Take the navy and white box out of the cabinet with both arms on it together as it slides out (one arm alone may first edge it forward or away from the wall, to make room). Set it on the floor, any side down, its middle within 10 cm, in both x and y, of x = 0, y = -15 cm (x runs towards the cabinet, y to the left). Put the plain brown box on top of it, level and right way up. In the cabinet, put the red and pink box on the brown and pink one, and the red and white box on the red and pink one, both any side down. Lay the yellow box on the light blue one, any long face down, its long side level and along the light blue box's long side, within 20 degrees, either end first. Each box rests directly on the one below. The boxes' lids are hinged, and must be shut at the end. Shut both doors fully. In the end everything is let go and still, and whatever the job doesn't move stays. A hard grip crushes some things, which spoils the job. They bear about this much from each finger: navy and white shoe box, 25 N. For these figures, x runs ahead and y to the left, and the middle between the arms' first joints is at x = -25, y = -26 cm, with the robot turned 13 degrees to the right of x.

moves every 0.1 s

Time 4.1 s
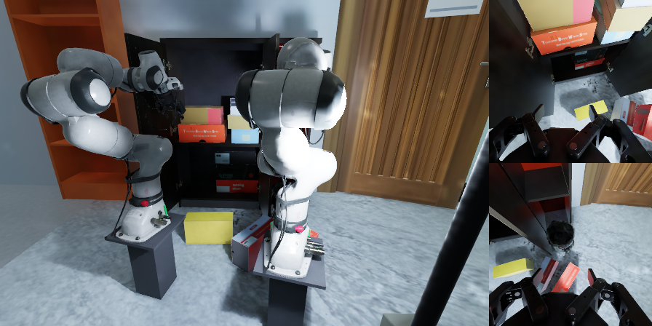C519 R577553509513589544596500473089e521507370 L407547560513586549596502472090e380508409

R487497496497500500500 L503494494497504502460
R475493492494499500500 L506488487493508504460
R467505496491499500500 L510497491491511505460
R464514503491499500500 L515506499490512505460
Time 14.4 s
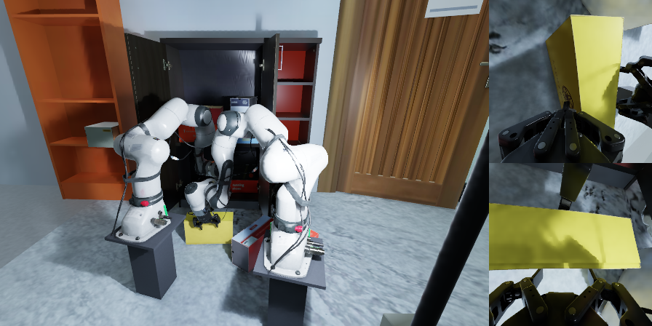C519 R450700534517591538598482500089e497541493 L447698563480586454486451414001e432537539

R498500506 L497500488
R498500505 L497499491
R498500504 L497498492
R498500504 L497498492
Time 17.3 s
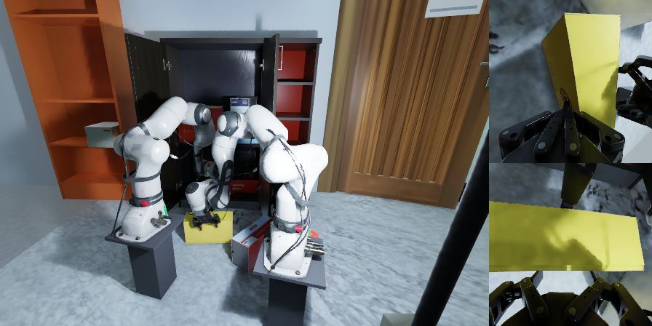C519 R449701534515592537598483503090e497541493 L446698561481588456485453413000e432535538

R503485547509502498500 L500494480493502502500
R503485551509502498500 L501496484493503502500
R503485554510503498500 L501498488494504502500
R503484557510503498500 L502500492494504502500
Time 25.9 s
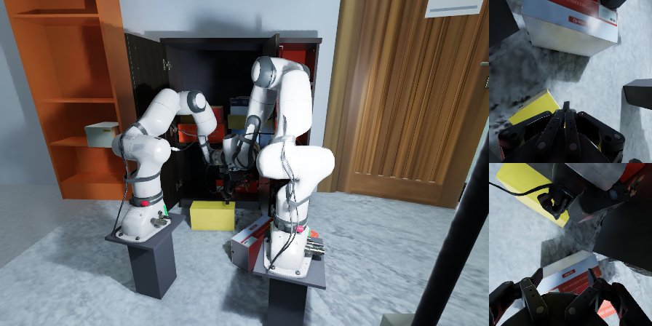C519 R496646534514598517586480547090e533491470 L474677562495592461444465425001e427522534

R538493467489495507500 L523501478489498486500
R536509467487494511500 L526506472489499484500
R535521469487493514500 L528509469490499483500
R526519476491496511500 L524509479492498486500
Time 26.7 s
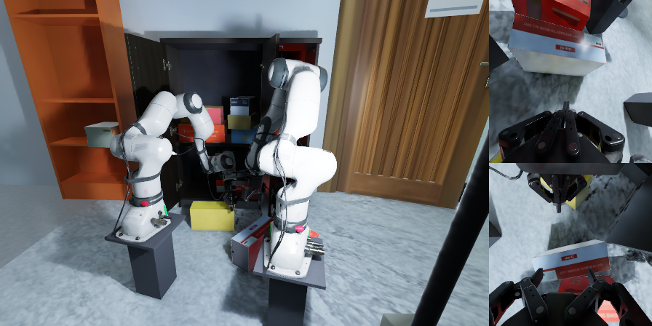C519 R513656523492600499580507560090e550494474 L483681547510585449437466430001e422526539

R522536468496494512500 L523506483495497486500
R521534469498494510500 L521505485495497487500
R517525474499495507500 L518503492496497489500
R514521476500496505500 L517502495497496489500
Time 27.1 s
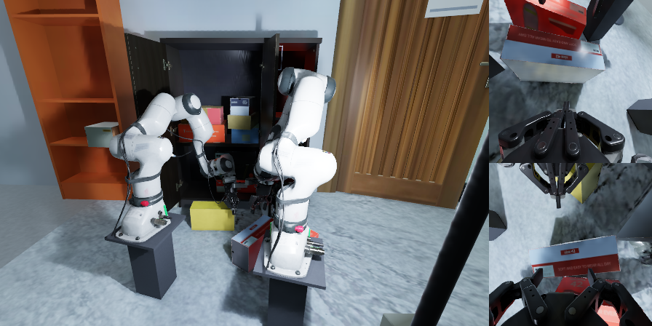C519 R519666517482598496575516564090e560501481 L486683541516583446434468431001e420528541

R512516478500496504500 L516501497498496490500
R512514479501496503500 L515500497498496490500
R511512479501496502500 L514500498498497491500
R510510480500497502500 L514500499498497492500
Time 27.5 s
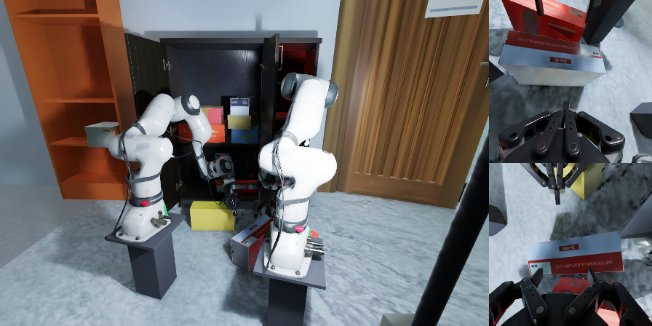C519 R522670514479598497573518566090e563505483 L487683538519582446434470431001e418529541

R508508481500497501500 L514500501498497492500
R506506482 L514500502498496493500
R506505483500498501500 L514500502498496493500
R505505483500497501500 L513500502498496492500
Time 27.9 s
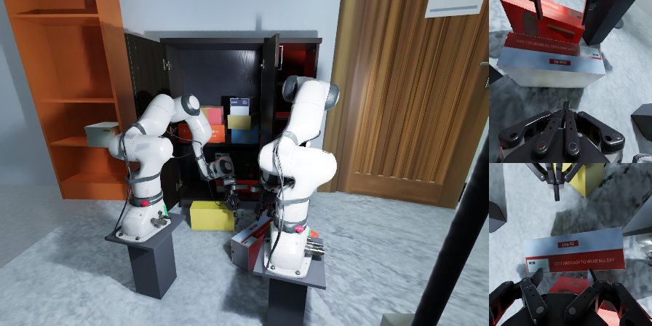C519 R524673512477597497571519568090e565507485 L488684537520582446433471431001e418530542

R505505483 L513499502498497492500
R503503484 L512499503498497493500
R502501486 L511499504498497493500
R500500487 L511498505498496494500
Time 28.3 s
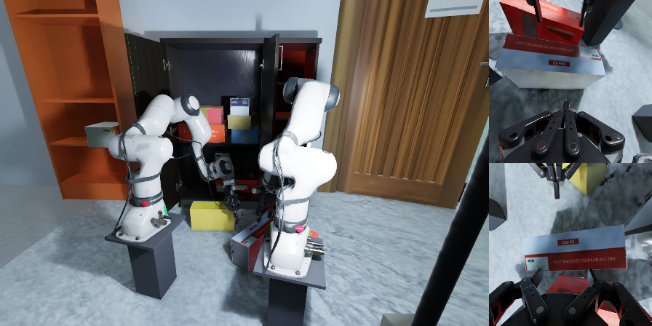C519 R525674511477597497570519569090e566509486 L488684536521581445433472432001e417531542

R500499488 L511498506498496494500
R500499488 L511498506498496494500
R500499488 L509499505499497495500
R500499489 L507501505499498496500
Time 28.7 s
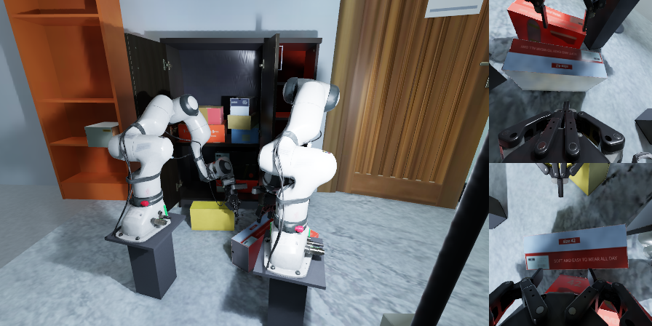C519 R525674510477597496569519570090e566509486 L490683537526579445434474430001e416531543

R500498492 L505501503
R500498496 L504501502
R500497499 L504501502
R501497501 L503501501
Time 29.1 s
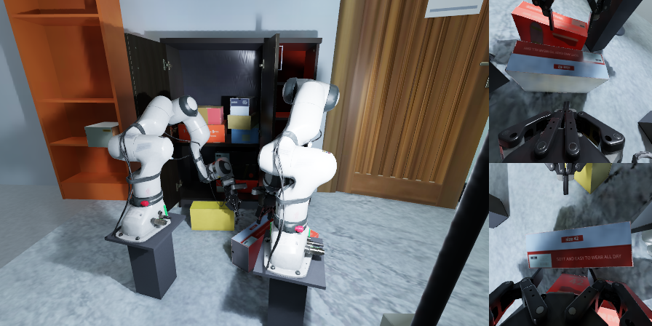C519 R525674508476597496569520570090e565509486 L491683537528579445434474430001e415532544

R502497502 L501500501
R502497502
R502497502
R502497502
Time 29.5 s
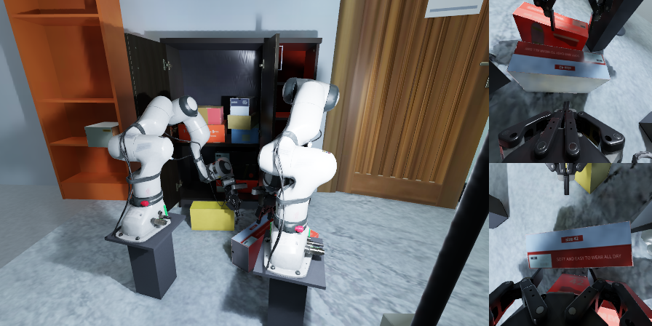C519 R525674508476597496569520569090e565509486 L491683538529579445434475429001e415533544

R502498501
R502498500
hold
hold
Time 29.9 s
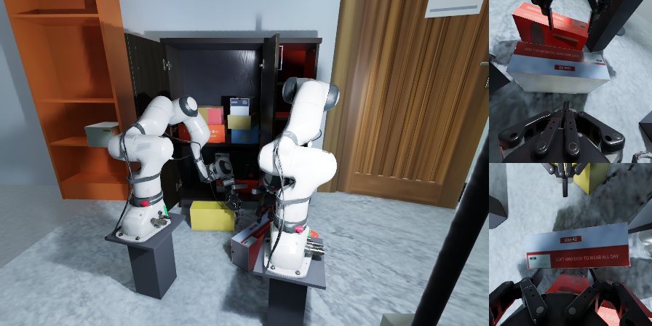C519 R525674509477597497570519569090e565508486 L492683537528579445434475430001e415533544

R500500498 L498500500
R500500498 L498500500
L498500501
L498500501
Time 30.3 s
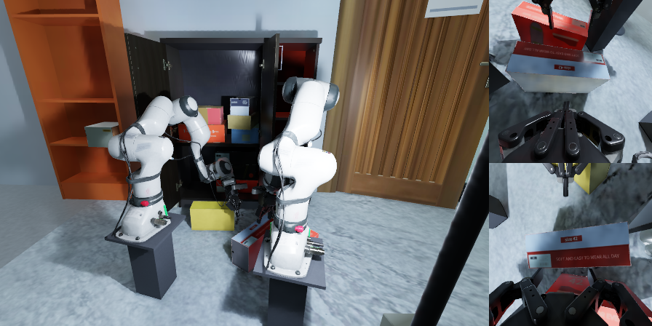C519 R525674508477597496569519569090e565508485 L491684537528579445433475430001e415533544

hold
hold
hold
hold
R507512496501498502500 L504503495501501498500
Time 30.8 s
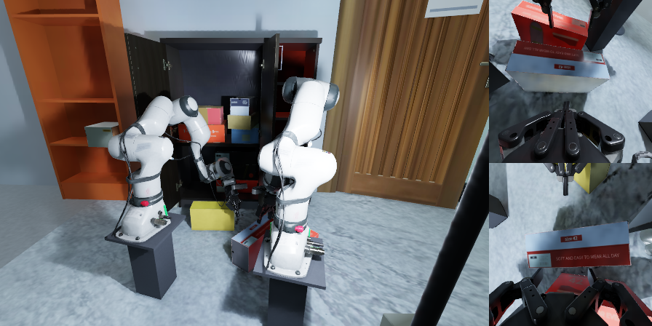C519 R526674508477597496569519569090e565508486 L491684538528579445433474430001e415533544

R514523491503496503500 L508506490502502495500
R517532489503495503500 L511511487503503493500
R514539488503494504500 L514515485504502491500
R507543489503494505500 L515518482504501491500
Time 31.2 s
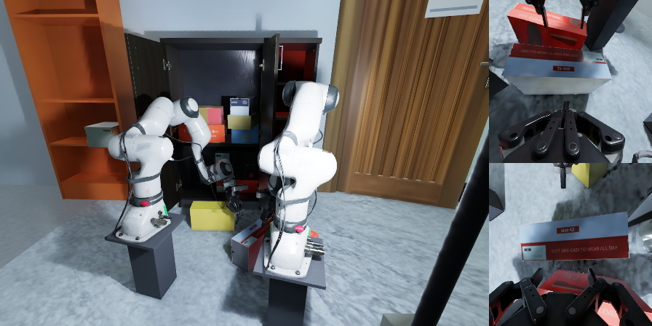C519 R531677505477597497568518571090e566511487 L493685536528579445431477431001e416534544

R503545492503494505500 L515519481503501492500
R501547496502495504500 L515518480502500493500
R500548497502495503500 L515518481501500494500
R498546498502496503500 L515518482501500495500
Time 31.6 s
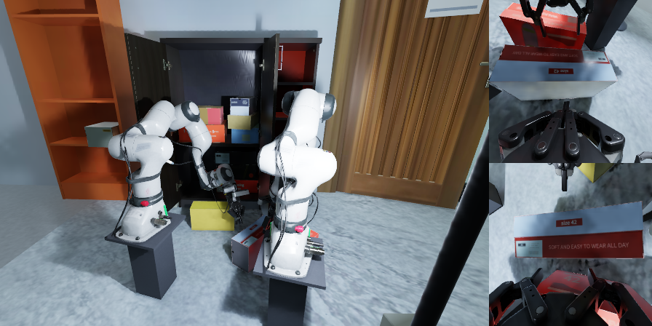C519 R532686502474597498564519574090e566521494 L496691530531578446429482432001e417540546

R497545499502496502500 L515518484501499496500
R496542499502497502500 L516518486501499496500
R497539499501498501500 L516517489501499496500
R499533500 L514513493501499496500
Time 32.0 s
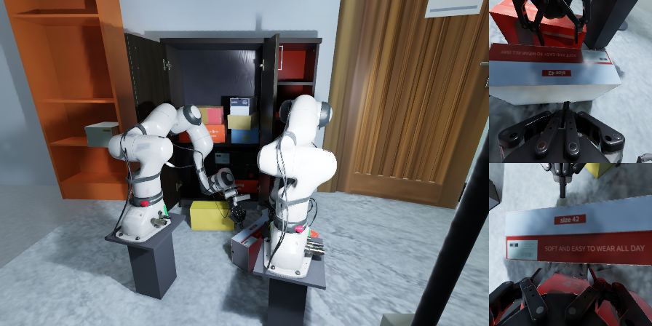C519 R530693502472596498563520575090e565529499 L498696525532578446429482432001e418544546

R501526500 L512508497501499496500
R502521501 L510505500502499497500
R502517502 L510502500502499497500
R500516502 L511501498502500497500
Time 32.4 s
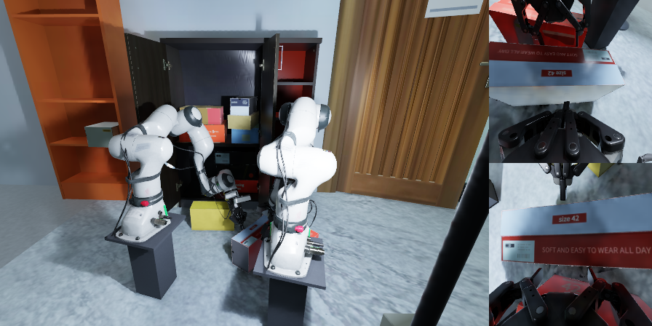C519 R530695502472596497562520575090e565531500 L498697525532578446429482432001e419546547

R498515503 L513501496501500497500
R496515504 L514501495501500497500
R494515506502500500500 L515501494501499497500
R493515507 L515501494501499497500
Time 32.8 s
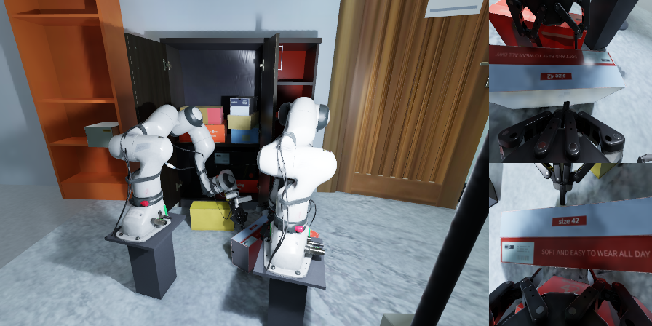C519 R529695503472596498562519576090e564531500 L500697524532578445428482433001e420546546

R492514507e500516506 L516501493500498497500
R492514506501501501500e502516505 L515501494500498497500
R493514503 L513501496500498497500
R496514499 L511501498501497497500
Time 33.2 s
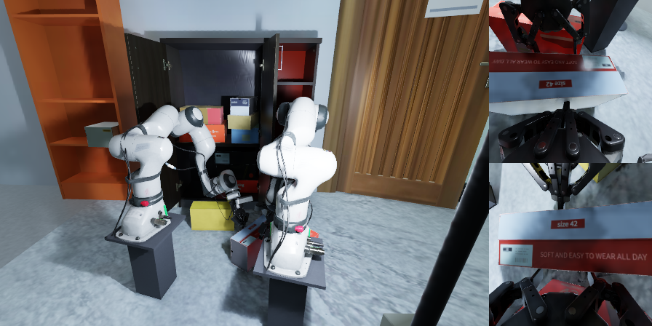C519 R528695505473596499562518576090e563531501 L501697522532577445427483434001e421547546

R499514499 L510501500501497497500
R499514499 L510501500501497498500
R499514499 L509500499500498498500
R499514499 L508500498500498498500
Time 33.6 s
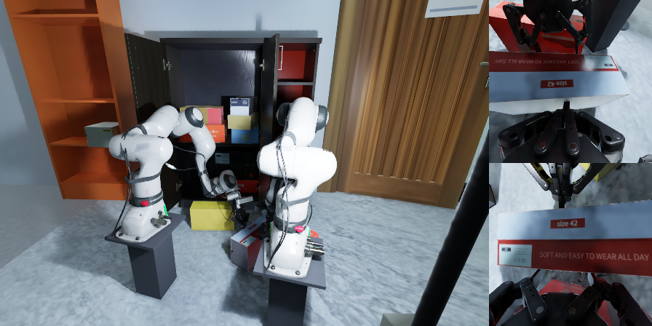C519 R528697505473596499562519576090e563533501 L502697522533578446428484433001e421547546

R498511500 L507500498
R498507501 L505499498
R497503502 L504498498
R497499503 L503498499
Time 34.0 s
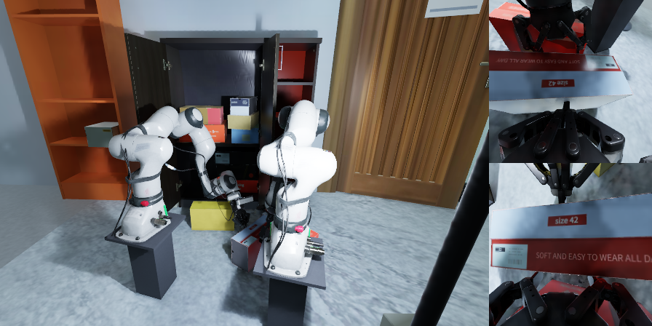C519 R528700504472596498562520576090e565536502 L503698522534577447429484432001e420548546

R497497504 L502498499
R497496504 L502498499
R497496504 L502498499
R497496503 L502498498
R497496503 L502498498
R497496503 L501498498
R497496503 L501498498
R497496503 L501498497
R491495509503499501500 L506497492499501499500
R485493515504499502500 L511495487498501498500
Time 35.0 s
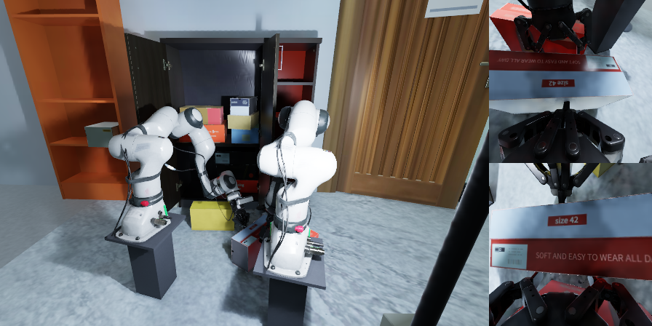C519 R528700504472596499562519576090e565536502 L503698523535577447429485431001e420549547

R481491519506499503500 L514492484497501498500
R477488522507500504500 L518489480496501497500
R473488523506501504500 L514490481496503497500
R469489523506502504500 L510490482496504497500
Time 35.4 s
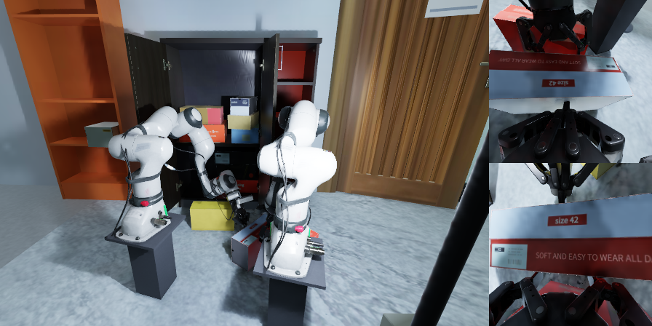C519 R528700505472596500563518576090e565536502 L504697524536577447430485431001e419549547

R464489522506504504500 L505491482496506498500
R461489522506505504500 L502492482496508498500
R456489522505506504500 L498492482496510498500
R452489523505507504500 L494492482496511498500
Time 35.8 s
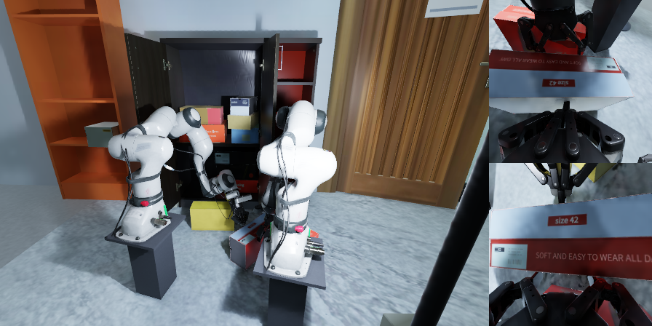C519 R525700507472596502566518573090e561537503 L501697526535576446428486433001e417549548

R449489524505508504500 L490492483496512498500
R446489526505509505500e472502506 L488492484497513498500
R445489527506509505500e472502506 L487491484497514498500
R445489528506510505500 L486491483497514499500
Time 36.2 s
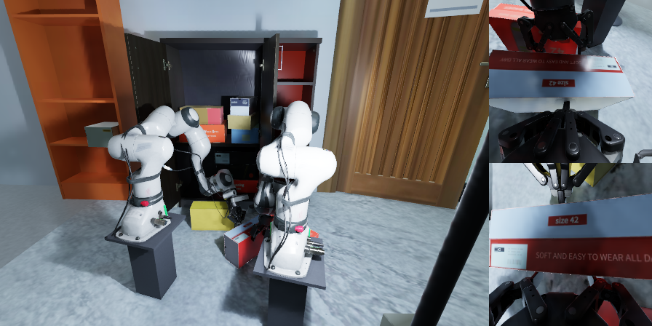C519 R517700508472596504572518567090e555537505 L495698529532576444422487438001e414548548

R446488528506509505500 L486491483496514499500
R447488529506509504500 L486491482496514499500
R448488530506509504500 L486491482496514498500
R448488532507509504500e469501503 L486491482497513498500
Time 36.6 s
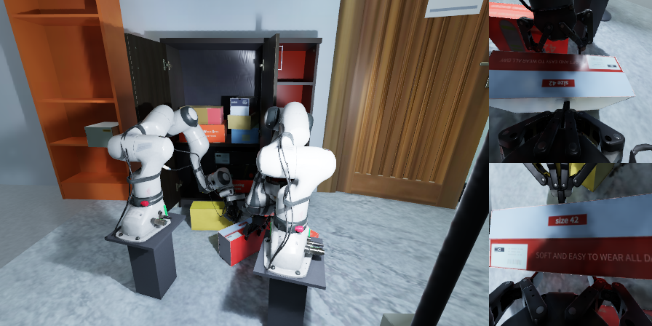C519 R509699508473596506577518561090e549538506 L489697531527577442417487446001e413547548

R448488533507509504500 L485492482496513498500
R448489534507509505500 L484492482496513499500
R449489536507509505500 L484492483496513499500
R450490538507509504500 L485492484496513499500
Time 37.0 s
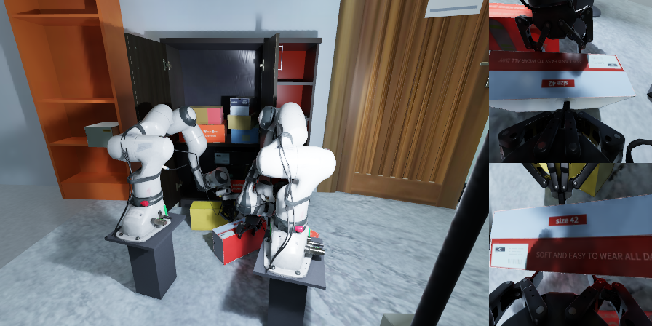C519 R501698509473596509582518554090e542539506 L483698534522577440412488453001e411546548

R450492539507509504500 L484492484496513499500
R450492540507509504500 L483491484496512499500
R450492540507510504500 L482491484496512499500
R451493541507510504500 L482491483496512499500
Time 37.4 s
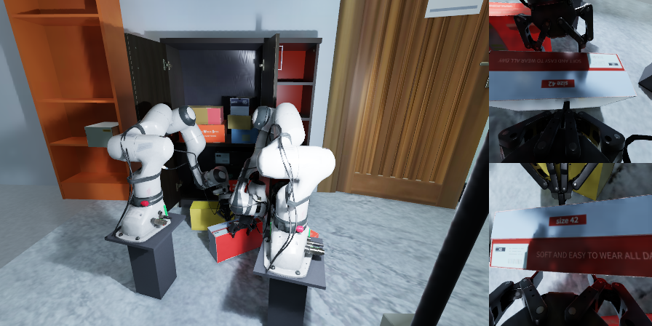C519 R492698510474596511587518546090e535539506 L477698536517577439409490461001e410545549

R451493541508509504500 L482491483496512499500
R452493542508509504500 L481491483496512499500
R453493543508509504500 L481491483495512499500
R453492543508509504500 L480491483495512500500
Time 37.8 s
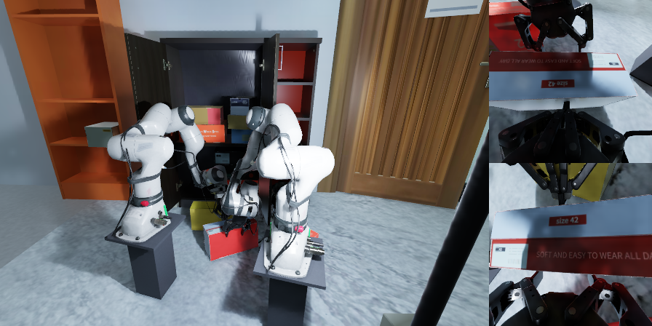C519 R484698512475596513591518538090e527540505 L471698539513578438405491469001e408545549

R454492544508509503500 L480491483495512500500
R454492545508510503500 L480491483495512500500
R455492545508510503500 L479491483495512500500
R455491545508509503500 L478491482495512500500
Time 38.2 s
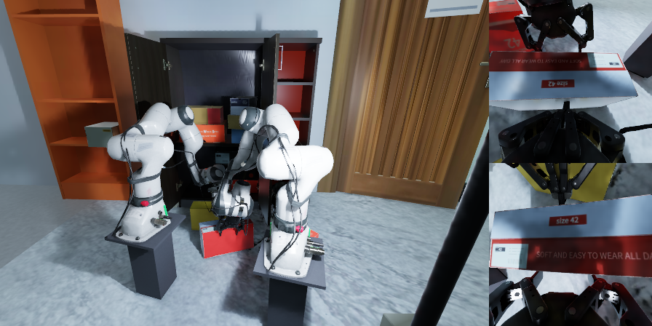C519 R476698513477596515594518530090e520541504 L466698541508578438403492477001e407544549

R456491545508509504500 L477491482495512500500
R457492546508509504500 L477491482495512500500
R458492546507509503500e466499486 L476491482494512500500
R459492547507509503500e465499485 L475491482494511500500
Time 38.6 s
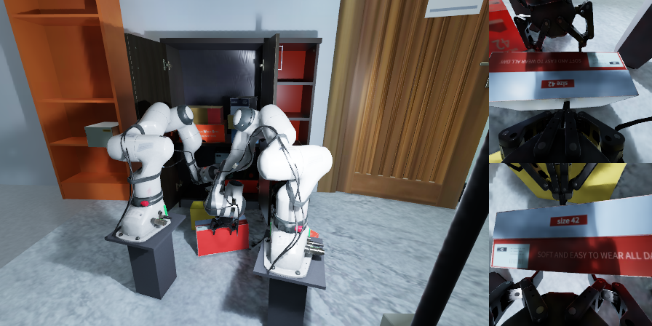C519 R467698515477596517596519522090e512541501 L460698544503578438401493486001e406544549

R461492547507509502500 L476491481494511500500
R464491547508508501500 L476491481494510500500
R468491547508507501500 L477491481494510501500
R471490548508506501500 L477491481494509501500
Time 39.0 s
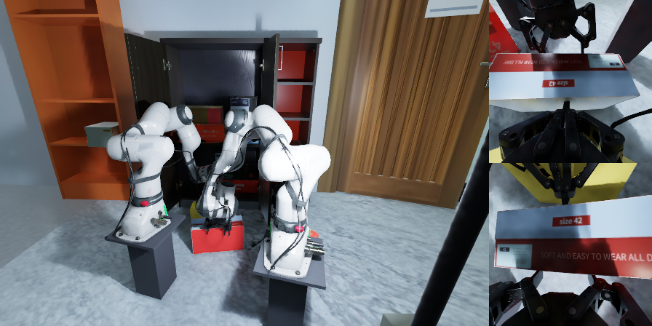C519 R459699516478596519597519514090e504541498 L455698546500578438400494493001e405543549

R480490547507504502500 L482492479495508501500
R487491546507503501500 L486492478495506501500
R494495538505501501500e493497495 L488494481496504502500e497496499
R498498530504501500500 L488497485497504502500e497497500
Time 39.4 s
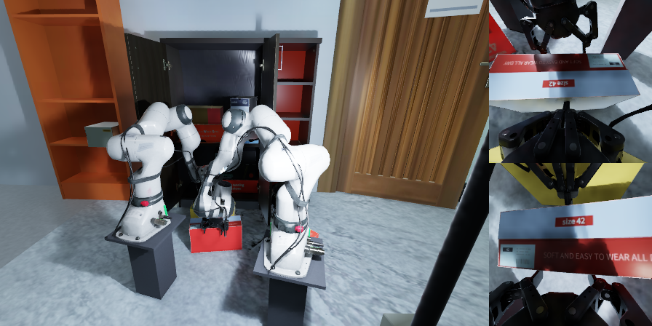C519 R456698517478596520597520512090e501541496 L454698547498579438400495496001e405543549

R499499523503500499500 L488497491498503502500
R501500516502499499500 L488498495498502502500
R502500511501499499500 L487498499
R504500508500499499500 L487498502499501502500
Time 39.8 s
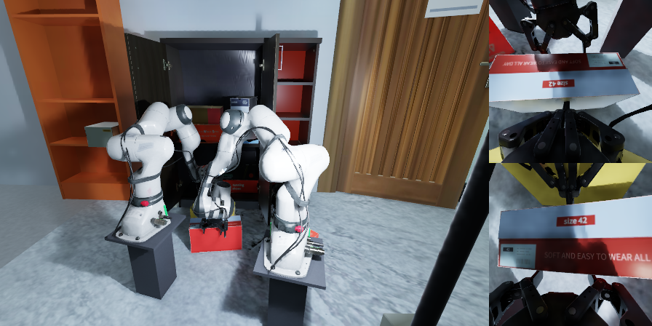C519 R455699517478595521597520512090e499541495 L454698547498579439400495498001e405543549

R505501505 L486499505
R506502502499499499500 L486499508
R506502499 L485500510500501502500
R507503496498499499500 L485500513
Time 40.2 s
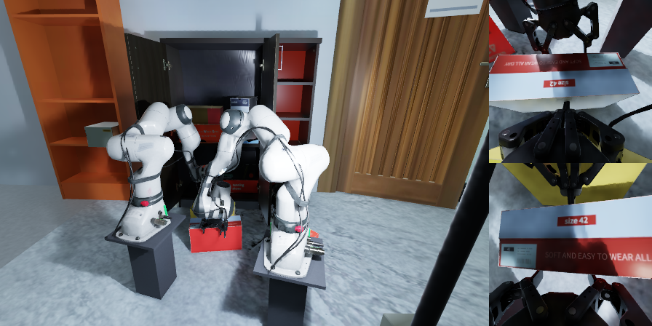C519 R454699516478595520597520512090e499541495 L454697548498579439400495498001e405543549

R508503494497499499500 L484501514501501502500
R508503494497499499500 L484501512
R509503495497499499500e497495496 L483501509e492501501
R509503495497499499500e497495496 L483501507e492501501
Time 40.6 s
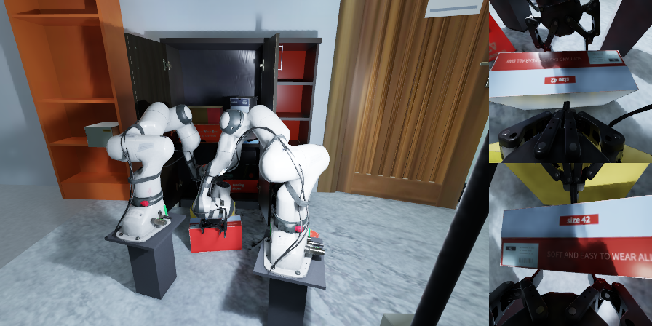C519 R453699516477595520597521512090e499541495 L454697549498580439400496498001e404543549

R511503495497499498500 L484501506
R514503496498499497500 L484501506
R513503496498499497500 L484501506
R512501497498499498500 L486500506
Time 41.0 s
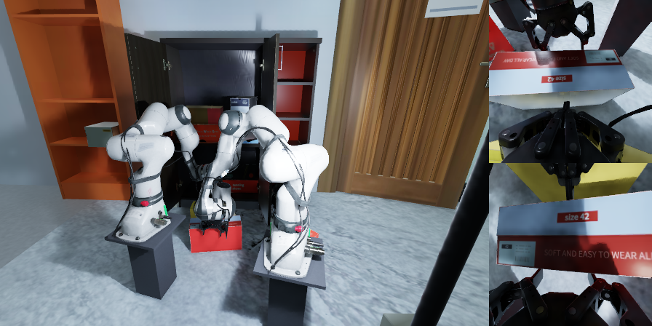C519 R455700515478596519597520513090e498541494 L452697550497579439400495498001e403544549

R508498498 L490501504
R504496499 L494501502
R501495500 L497501500
R499496500
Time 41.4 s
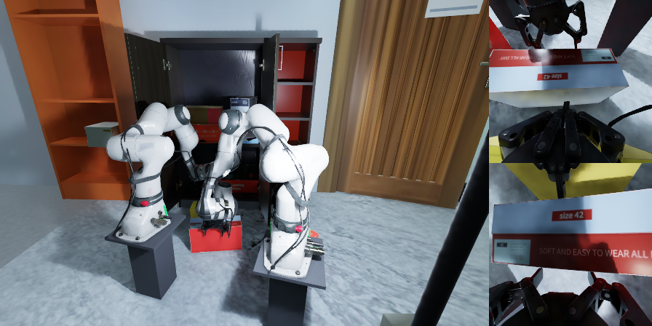C519 R457700515479596518597519513090e498540494 L451697551497579439400494498001e402544549

R499498500
hold
hold
R499502500
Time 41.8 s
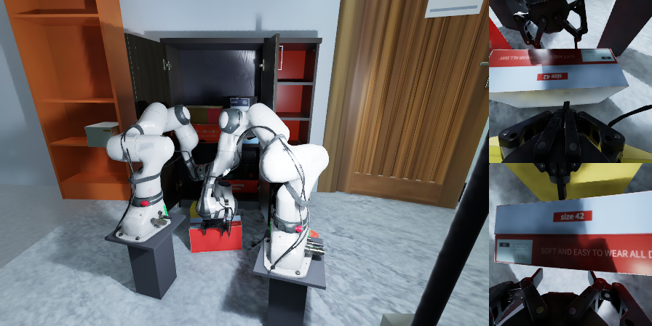C519 R457699515479596518597519513090e498539494 L450698551496579439400494498001e402544549

R499502500
R499502500
R499502500
R499502500
